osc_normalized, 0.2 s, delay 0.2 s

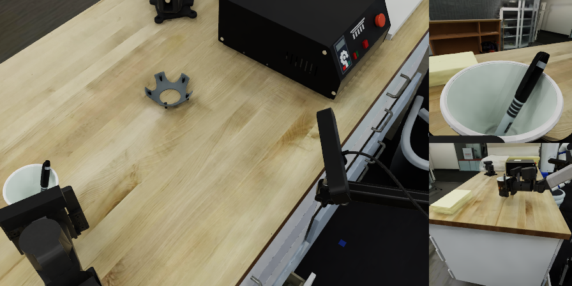R 638 54 60, 99 -3 -17, -3 -100 1, 68. Camera 134 4 786, 53 -32 -79, -51 -86 1

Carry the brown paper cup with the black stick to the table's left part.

[-0.005, 0.033, -0.043, 0.003, -0.005, 0.015, -0.78]
